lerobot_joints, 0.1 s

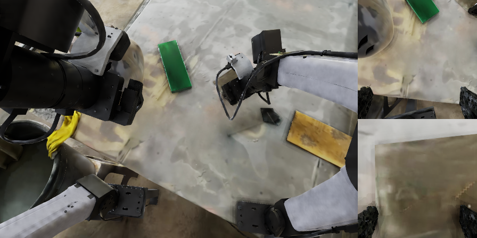R joints 11 106 61 -24 -10 -24, 384 -128 18, 32 23 -92, 59 -81 1, 88. L joints -26 63 82 -84 -4 -10, 200 151 270, 41 -10 -91, -25 -97 -1, 93. Camera 53 0 552, 36 9 -93, 11 -99 -6
{"right_j1.pos": 10.8, "right_j2.pos": 105.8, "right_j3.pos": 61.1, "right_j4.pos": -23.7, "right_j5.pos": -9.7, "right_j6.pos": -23.9, "right_grip.pos": 94, "left_j1.pos": -25.7, "left_j2.pos": 62.9, "left_j3.pos": 81.7, "left_j4.pos": -84.0, "left_j5.pos": -4.5, "left_j6.pos": -10.3, "left_grip.pos": 99}

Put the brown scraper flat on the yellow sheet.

{"right_j1.pos": 7.0, "right_j2.pos": 108.6, "right_j3.pos": 64.4, "right_j4.pos": -24.3, "right_j5.pos": -7.9, "right_j6.pos": -21.2, "right_grip.pos": 93, "left_j1.pos": -25.7, "left_j2.pos": 62.9, "left_j3.pos": 81.7, "left_j4.pos": -84.0, "left_j5.pos": -4.5, "left_j6.pos": -10.3, "left_grip.pos": 100}
